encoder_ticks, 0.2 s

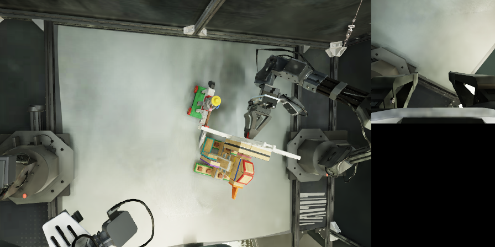R joints -48 29 18 66 110 146, 93 -130 159, -95 30 1, -8 -25 -96, 32. L joints -32 -30 35 -1 85 -60, -110 303 198, -5 -2 -100, -85 -52 5, 50. Camera 144 198 711, -3 -24 -97, 1 -97 24
1499,2382,2254,2800,3300,3707,32,1682,1704,2445,2041,3012,1360,50

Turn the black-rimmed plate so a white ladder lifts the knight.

1500,2381,2253,2799,3299,3706,0,1682,1704,2445,2041,3012,1360,50
